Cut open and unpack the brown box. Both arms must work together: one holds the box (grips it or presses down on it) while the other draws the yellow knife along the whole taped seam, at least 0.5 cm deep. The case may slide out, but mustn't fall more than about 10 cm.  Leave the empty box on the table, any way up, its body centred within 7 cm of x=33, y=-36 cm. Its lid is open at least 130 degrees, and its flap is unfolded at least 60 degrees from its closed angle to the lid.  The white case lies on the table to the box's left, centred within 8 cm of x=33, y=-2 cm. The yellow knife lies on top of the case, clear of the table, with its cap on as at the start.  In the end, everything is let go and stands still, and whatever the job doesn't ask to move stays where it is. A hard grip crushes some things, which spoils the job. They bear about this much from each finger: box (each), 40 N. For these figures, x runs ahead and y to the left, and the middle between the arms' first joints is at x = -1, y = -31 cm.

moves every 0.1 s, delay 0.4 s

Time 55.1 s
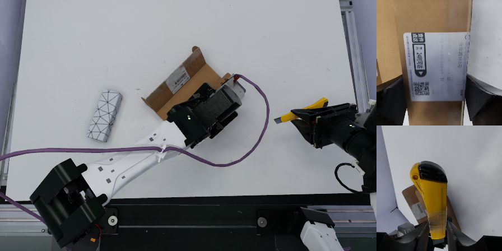C579 R566647288481576562521565427022 L512676297527582551572518433069

L499499501500500500490
hold
L500499501500500499504
L500499501500500499524
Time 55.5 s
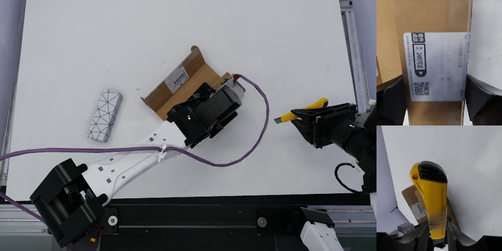C579 R566647288481576562521565427022 L511676297526582552572519433069

L500499501500500499523
L500499500500500499519
hold
hold
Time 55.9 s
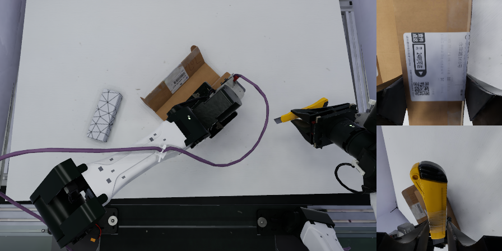C579 R566647288481576562521565427022 L511676297526582552572519433071

hold
hold
hold
hold
